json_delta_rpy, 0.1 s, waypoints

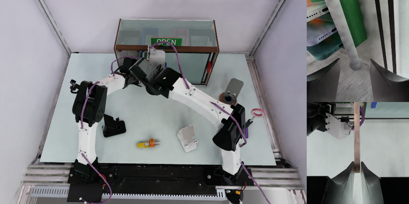R 347 16 255, 80 -3 -61, -3 -100 0, 9. L 551 147 58, 65 -25 -71, -66 27 -70, 43. Camera -169 6 955, 51 2 -86, 2 -100 -2

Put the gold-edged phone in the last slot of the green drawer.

{"right": {"position": {"x": -0.1, "y": -0.7, "z": 0.0}, "rotation": {"roll": -0.1, "pitch": 0.8, "yaw": -0.3}, "grip": 0.00}, "left": {"position": {"x": -2.2, "y": 1.0, "z": -2.6}, "rotation": {"roll": 0.0, "pitch": 0.2, "yaw": 0.3}, "grip": 0.00}}
